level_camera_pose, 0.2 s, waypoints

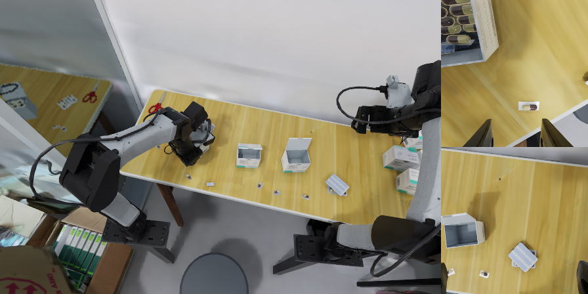R 426 552 396, 2 89 46, 100 2 -8, 98. L -87 776 407, 9 99 8, 66 0 -75, 35. Camera 862, 2 86 51, 100 -2 0
R607638349502589546600502492098 L478694352509599508566500425035

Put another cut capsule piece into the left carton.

R606638349 L476706344502600501564500423035
